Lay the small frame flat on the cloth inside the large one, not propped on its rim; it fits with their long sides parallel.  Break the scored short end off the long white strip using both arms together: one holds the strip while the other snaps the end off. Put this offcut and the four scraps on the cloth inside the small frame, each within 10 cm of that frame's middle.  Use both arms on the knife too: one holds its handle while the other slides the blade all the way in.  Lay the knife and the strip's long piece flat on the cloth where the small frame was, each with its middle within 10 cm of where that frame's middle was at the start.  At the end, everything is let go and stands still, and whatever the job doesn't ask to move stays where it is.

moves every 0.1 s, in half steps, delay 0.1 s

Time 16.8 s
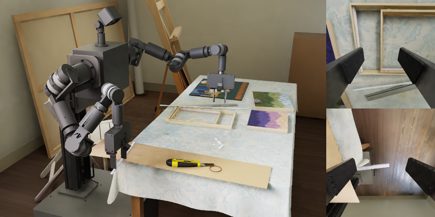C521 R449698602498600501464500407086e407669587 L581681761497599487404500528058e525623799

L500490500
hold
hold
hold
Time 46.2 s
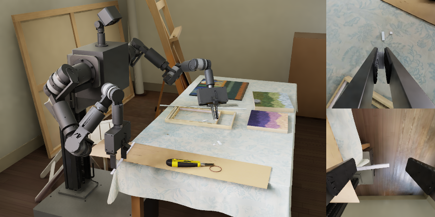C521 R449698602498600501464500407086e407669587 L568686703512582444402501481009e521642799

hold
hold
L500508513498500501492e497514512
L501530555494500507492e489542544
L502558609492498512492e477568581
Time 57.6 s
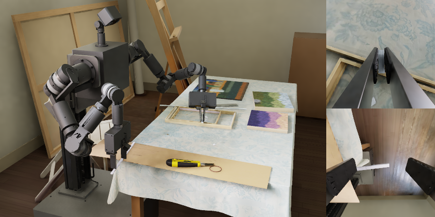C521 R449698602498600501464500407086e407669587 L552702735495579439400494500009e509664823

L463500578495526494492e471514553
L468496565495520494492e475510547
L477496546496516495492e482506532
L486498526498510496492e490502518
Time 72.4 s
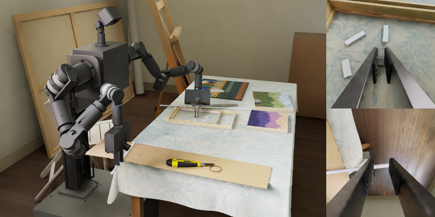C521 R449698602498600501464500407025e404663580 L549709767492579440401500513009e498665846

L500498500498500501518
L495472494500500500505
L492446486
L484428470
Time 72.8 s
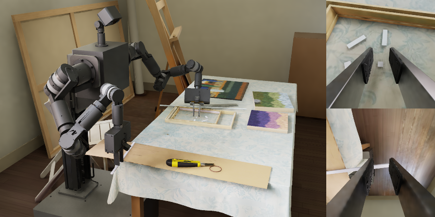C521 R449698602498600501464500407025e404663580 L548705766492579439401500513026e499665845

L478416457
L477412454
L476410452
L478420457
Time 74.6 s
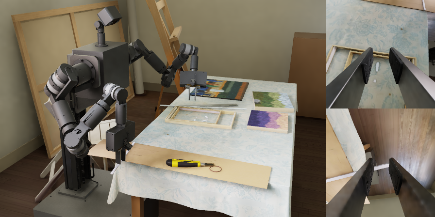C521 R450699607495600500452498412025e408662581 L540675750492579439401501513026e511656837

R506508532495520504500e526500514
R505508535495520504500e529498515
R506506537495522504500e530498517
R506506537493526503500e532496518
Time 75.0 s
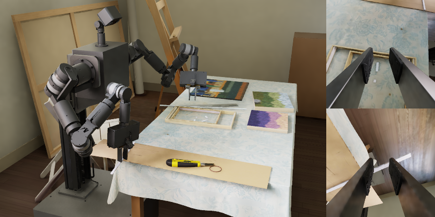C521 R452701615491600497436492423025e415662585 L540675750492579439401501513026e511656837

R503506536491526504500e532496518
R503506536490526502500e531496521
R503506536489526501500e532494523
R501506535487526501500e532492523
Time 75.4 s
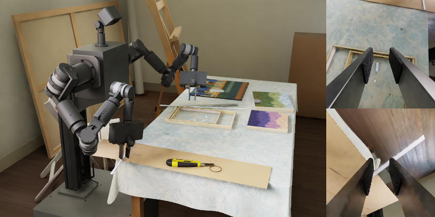C521 R453702622488599494423487438025e421661589 L540675750492579439401501513026e511656837

R500506533487528501500e533492524
R500504533487526500500e533492524
R499504531486526498500e531490525
R500504529485526496500e531490525
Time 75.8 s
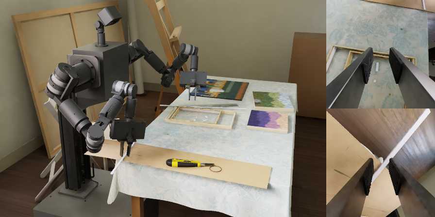C521 R453703631486598486410481461025e429659594 L540675750492579439401501513026e511656837

R499504527485526496500e530490526
R497504523484526494500e528490527
R498502521483526492500e527488525
R498502521483524492500e525488526
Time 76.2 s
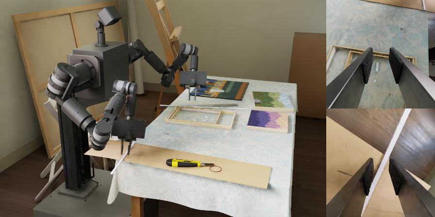C521 R452704636486596477403482484025e435657600 L540675750492579439401501513026e511656837

R499502518485522491500e522490525
R499502516487520491500e521490521
R500502513487520491500e519490522
R499500512487518491500e518490520
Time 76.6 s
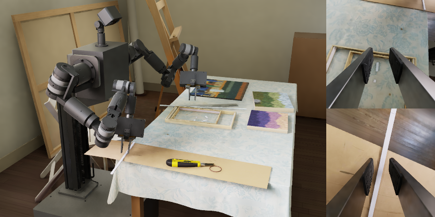C521 R452705640488594469401488503025e440655605 L540675750492579439401501513026e511656837

R500500509488516492500e515490519
R499500507490514492500e512492517
R499500507491512491500e511494515
R500500504492510493500e509494511
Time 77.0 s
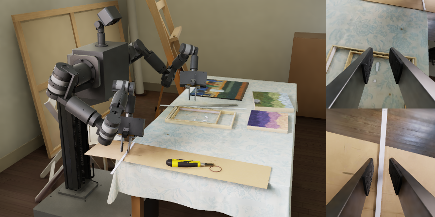C521 R452705642489592463401495516025e443653609 L540675750492579439401501513026e511656837

R499500503494508496500e507494510
R501500502497506497500e505496506
Re502498504
Re501500502
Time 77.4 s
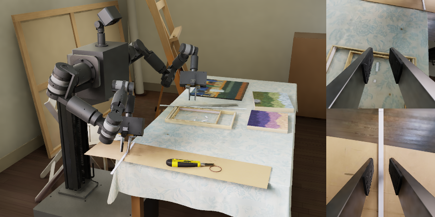C521 R452705642490591459403500522025e444652611 L540675750492579439401501513026e511656837

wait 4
R500502500
R500504500
R498504501
R498506501499502498500e489522509
R500506500e489524509
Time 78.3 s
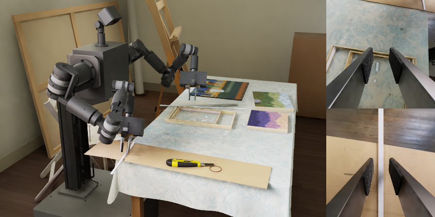C521 R452705642490591459403500522025e444652611 L540675750492579439401501513026e511656837

R500506500
R500504500
R500504500
R500506500
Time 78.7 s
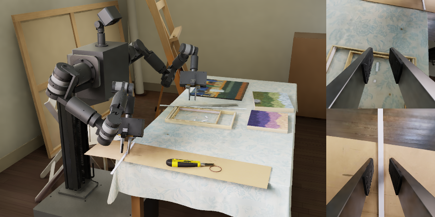C521 R452706643491591459403501523025e443655612 L540675750492579439401501513026e511656837

R500506500
R500504500
R498504501e494512505
R500506500e494514505
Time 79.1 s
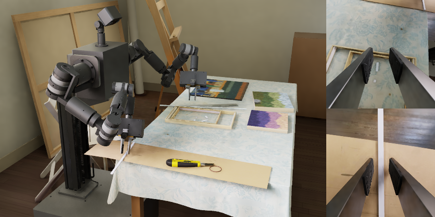C521 R452707643491591459403501523025e443656612 L540675750492579439401501513026e511656837

R500506500
hold
R500504500
R500504500
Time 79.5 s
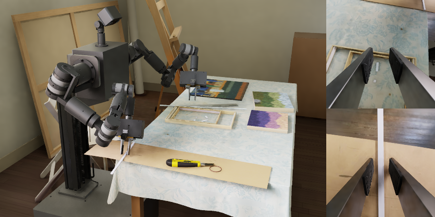C521 R452708642491591459403501524025e442657612 L540675750492579439401501513026e511656837

R500504500
R500506500
R500506500
R500500500
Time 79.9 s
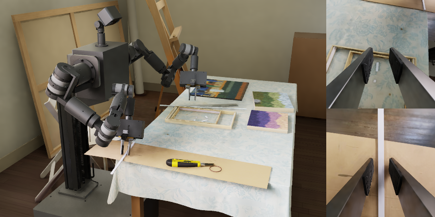C521 R452709643491591459403501523025e442657613 L540675750492579439401501513026e511656837

hold
hold
R500498500
R498496501
hold
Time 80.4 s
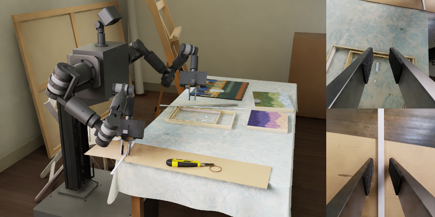C521 R452709643491591459403501523025e441657613 L540675750492579439401501513026e511656837

hold
hold
R502500499500500500475
R500500500500500500475
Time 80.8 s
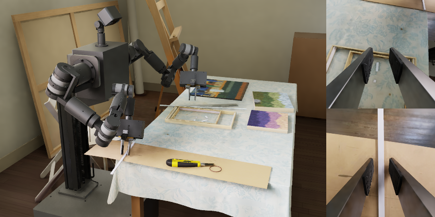C521 R452709643491591459403501523017e442657613 L540675750492579439401501513026e511656837

R500500500500500500491
R500500500500500500491
R500500500500500500491
R505472502
R509444505
R519460507500490500492
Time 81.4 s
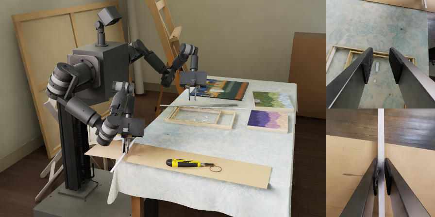C521 R452705643490591459403500523009e443656613 L540675750492579439401501513026e511656837

R524484509500480500492
R524488509500478500492
R516492506500484500492
R519496507499486498492
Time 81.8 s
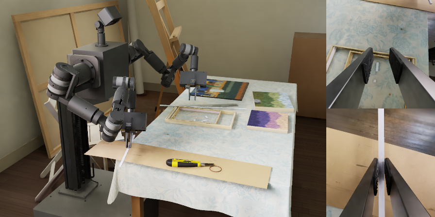C521 R456700645495591458401500511009e446652615 L540675750492579439401501513026e511656837

R524496509500480500492
R527496510500478500492
R519496507499486498492e500504509
R519496507500486500492e498510510
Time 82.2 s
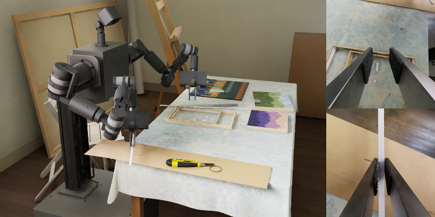C521 R461699646502590457400500496009e448649616 L540675750492579439401501513026e511656837

R525496511500480500492
R527496510502480499491
R519498507502484499491
R519496507500484500491e498508510
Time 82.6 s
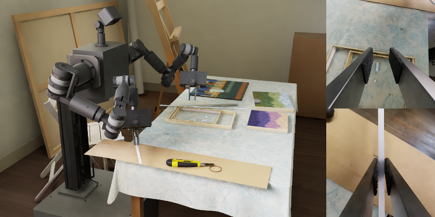C521 R466698649508591459402500482009e448649618 L540675750492579439401501513026e511656837

R525496511500480500491e497510512
R526496513500480500491
R519496507500486500491
R519496509499486498491
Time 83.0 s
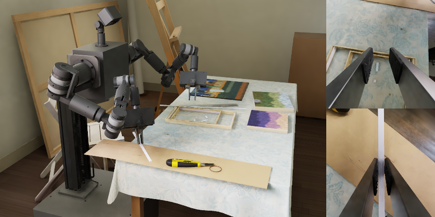C521 R471698650513591460405500469009e448649619 L540675750492579439401501513026e511656837

R523496512500480500491e498510510
R524496513500478500491e494516511
R516498510500486500491
R517498512500486500491
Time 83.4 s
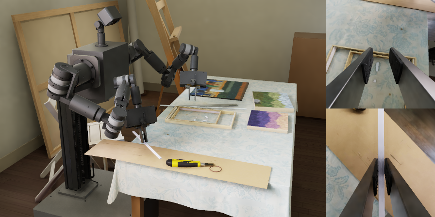C521 R475697652519590462410500456009e448650620 L540675750492579439401501513026e511656837

R521498517500480500491
R522496519500478500491e496512511
R515496513501486497491e492522512
R511498515502486499491
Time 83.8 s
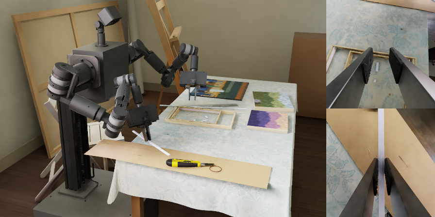C521 R479696656524590465418500443009e449650621 L540675750492579439401501513026e511656837

R517498519500480500491
R518498520500480500491
R514498516500484500491e493516514
R512496517500484500491e491522515
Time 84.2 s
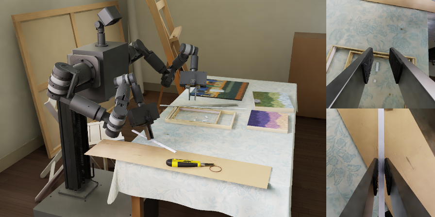C521 R483696660529591469426500432009e449649622 L540675750492579439401501513026e511656837

R513498523500480500491
R515498524500478500491
R511498515500486500491
R509498516500484500491e492518510
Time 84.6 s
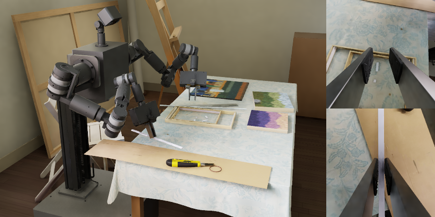C521 R485695664533591473436500423009e449651624 L540675750492579439401501513026e511656837

R511498524500476500491e490520511
R511498524502478499491
R511498524502478499491
R512498525500476500491
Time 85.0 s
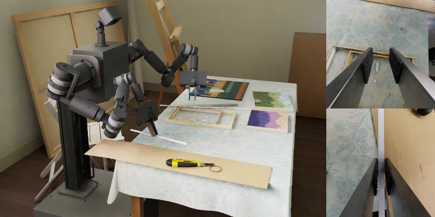C521 R488695669537591479450500413009e448653625 L540675750492579439401501513026e511656837

R511498524500476500491e494512507
R508498523500476500491e491516509
R507498525500476500491
R507498525500478500491
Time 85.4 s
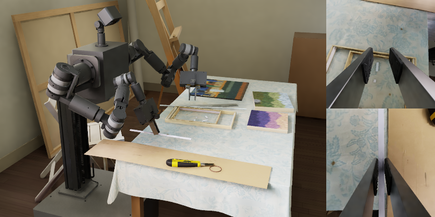C521 R490694674540590486468500405009e447654625 L540675750492579439401501513026e511656837

R507498525500478500491
R508498527500474500491e495510502
R507498525500476500491e492516506
R505500526502478499491
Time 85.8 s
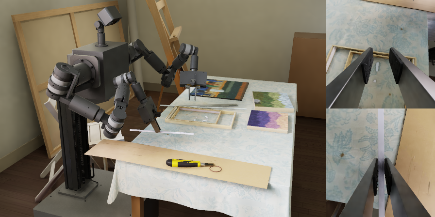C521 R491694679542590493486499401009e447654625 L540675750492579439401501513026e511656837

R505498526502476499491
R505498524500478500491
R505498524500476500491
R505498526500474500491e495510504
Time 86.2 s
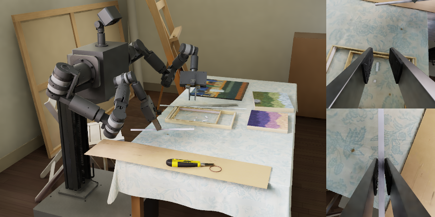C521 R492693685543590501502500400009e447654625 L540675750492579439401501513026e511656837

R505500526500478500491e493512510
R503500525501480502491
R504498523500480500491
R503498521500482500491
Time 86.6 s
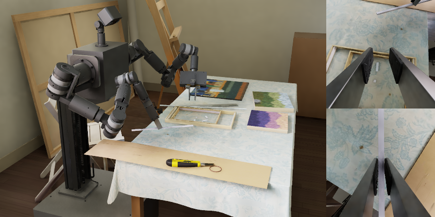C521 R494693691541591509522500402009e447654626 L540675750492579439401501513026e511656837

R503500516500484500491
R502500514502486499491e494510507
R502498514500486500491e493512510
R500500515500488500491
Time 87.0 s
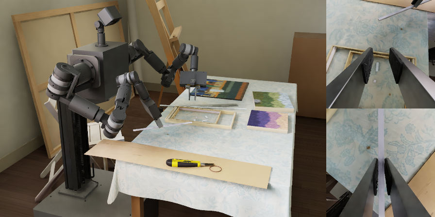C521 R494693694540590514534499406009e447655626 L540675750492579439401501513026e511656837

R501500513500490500491
R502500510500490500491
R502498510500490500491
R502498508500492500491
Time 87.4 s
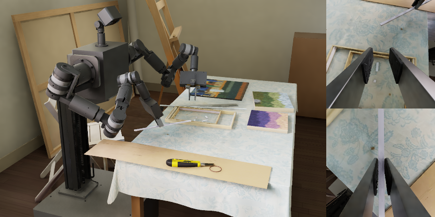C521 R494693697539591517542499409009e447655627 L540675750492579439401501513026e511656837

R501500506500494500491
R502500508500494500491e495508509
R502500508500494500491e495510509
R501500506500494500491
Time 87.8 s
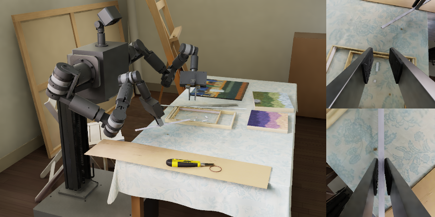C521 R495693698538591519546499411009e447655627 L540675750492579439401501513026e511656837

R500498504
R500498504500496500491
R501500506501494502491
R501500506
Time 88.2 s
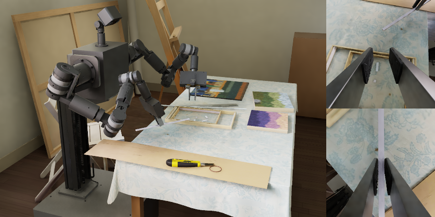C521 R495693699537591520550499413009e447655628 L540675750492579439401501513026e511656837

R502500504500496500491
R502500504
R501500506502496499491
R501500506502494499491
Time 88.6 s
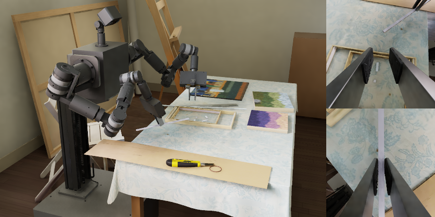C521 R495693701536591522553500415009e447655628 L540675750492579439401501513026e511656837

R500500504
R500498504500496500491
R502498504
Re497506508
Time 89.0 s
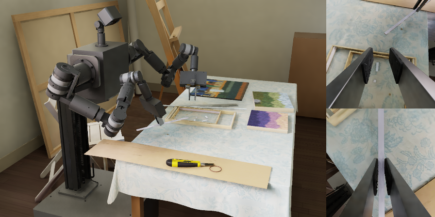C521 R495693702535591523555500417009e447655628 L540675750492579439401501513026e511656837

Re496506506
hold
hold
hold
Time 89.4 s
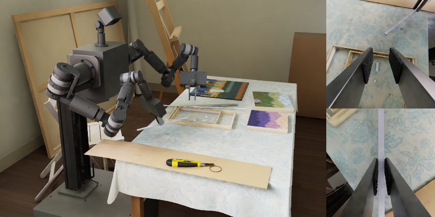C521 R495693702535590524556500417009e447655628 L540675750492579439401501513026e511656837

L499502498e500502500
L499502498501498502500e501502497
L498504496502494505500e501502493
L497508493504492509500e502502490
L496510491505488511500e505502487
L497512488506486513500e503504483
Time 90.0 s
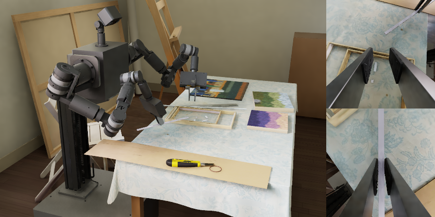C521 R495693702535590524556500417009e447655628 L539676750491580440401496510026e511656836

L496514486507484516500e506502480
L493514485508482518500e505502478
L493516484510480517500e505504473
L491518484511478519500e506502471
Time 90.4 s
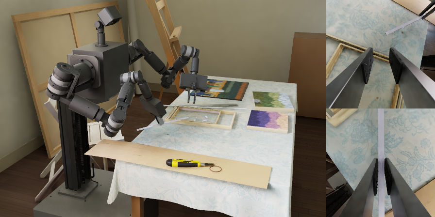C521 R495693702535590524556500417009e447655628 L538679747489582444402482494026e512656831

L490518483512478521500e506502469
L489518481514476522500e508500465
L488516479516472521500e508498464
L487516477517472519500e507500462
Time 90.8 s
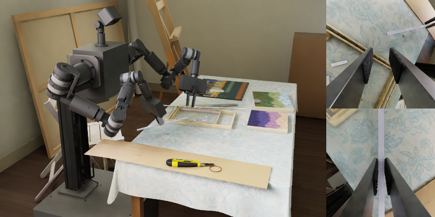C521 R495693702535590524556500417009e447655628 L536683744485585449408470476026e514657825

L487518477517470519500e506498460
L487516477518468520500e506498460
L486516478520468519500e505496458
L486514478520468515500e504496456
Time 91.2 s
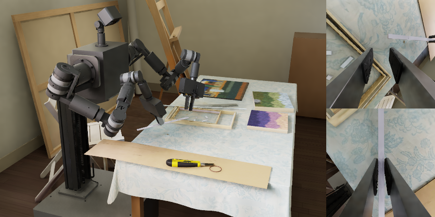C521 R495693702535590524556500417009e447655628 L533687738483589458425461447026e515656816

L486512478522466514500e502494457
L486512478522464514500e503492454
L486510478522466510500e502492455
L486508480523464507500e499490454
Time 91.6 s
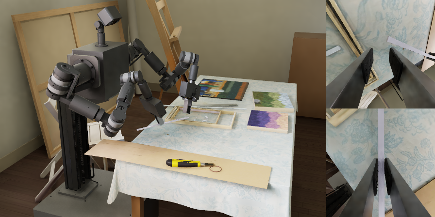C521 R495693702535590524556500417009e447655628 L530690734483593469447464423026e516655807

L489504481520462506500e498490457
L489502481520464504500e498490457
L489502481521464502500e497486455
L490500483520462500500e496486458
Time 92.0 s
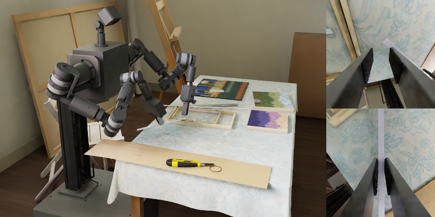C521 R495693702535590524556500417009e447655628 L528691730486597480474477406026e515653797

L491496484519464498500e494486459
L491494484518464496500e494486459
L493494484515464495500e493486461
L495492485514466492500e492486464
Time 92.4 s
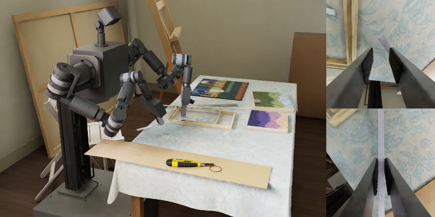C521 R495693702535590524556500417009e447655628 L526691727492599490502491400026e514650788

L494490487513468490500e493486466
L494490487511470491500e492486468
L497490488509470491500e492486468
L497488488508472490500e491486471
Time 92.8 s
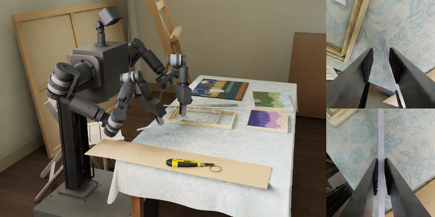C521 R495693702535590524556500417009e447655628 L525689724500600499527499404026e513647781

L498488490508474490500e492486473
L498488490505476491500e492488477
L498488492504480489500e494490481
L499490494505482491500e494490483
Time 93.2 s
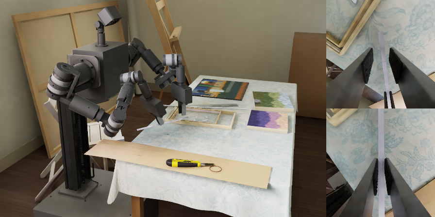C521 R495693702535590524556500417009e447655628 L524686722507600504545501411026e511644776

L499490494503484492500e493492485
L499492494501488493500e495494489
L498496496501492497500e497496493
L499498498e498498495
